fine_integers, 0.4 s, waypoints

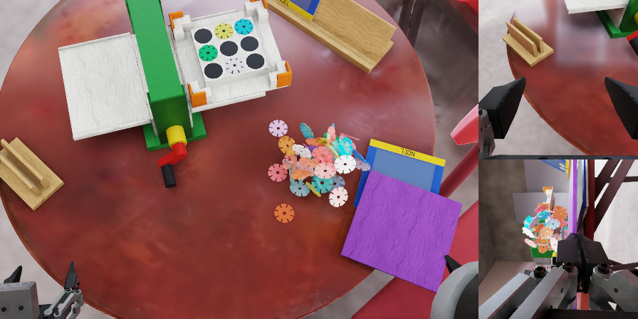R 51 -428 19, 99 -13 1, 1 1 -100, 4. L 418 76 153, 69 -49 -53, -58 -82 0, 74. Camera 93 -8 971, 31 -26 -91, -65 -76 0
5085,-42802,1858,-11299,12995,-13014,380,41842,7631,15318,24006,-7625,13332,7443

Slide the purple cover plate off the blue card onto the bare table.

4145,-34670,1959,-11448,12775,-12726,0,41838,7624,15320,24007,-7628,13333,7353
